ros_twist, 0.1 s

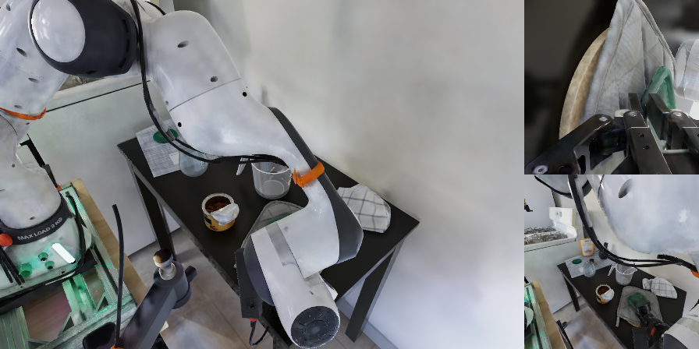R 407 -325 44, 42 70 -58, 30 50 81, 9. Camera 86 -670 691, 47 59 -66, 78 -63 -1

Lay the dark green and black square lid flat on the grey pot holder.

twist: {linear: {x: 0.002, y: -0.003, z: -0.021}, angular: {x: 0.00, y: 0.00, z: 0.00}}
gripper: {position: 0.000}
